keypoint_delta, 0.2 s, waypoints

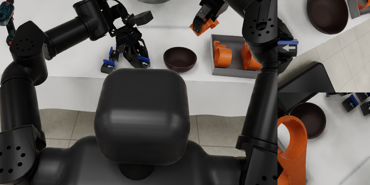R 227 520 800, -22 97 13, 69 5 72, 75. L 5 640 740, 51 81 -29, -50 0 -87, 38. Camera 685, -1 74 68, 100 2 0

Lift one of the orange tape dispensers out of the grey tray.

R481498495515497538462496474 L503520508513499525477499457
